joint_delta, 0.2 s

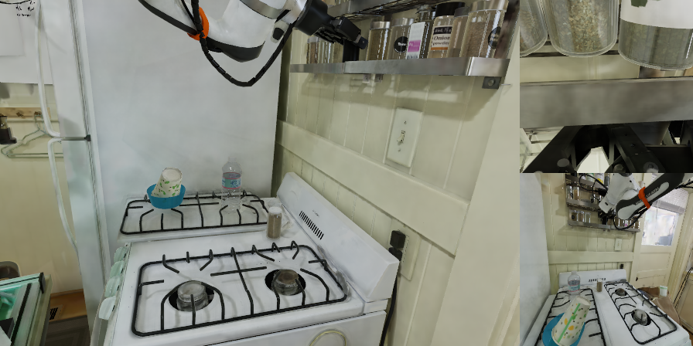R joints -13 14 20 -86 -61 158 -119, 823 55 548, 91 -20 -36, -21 -98 0, 46. Camera 260 -556 470, 44 84 -32, 89 -45 6

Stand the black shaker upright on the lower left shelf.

R501499498496498503503512
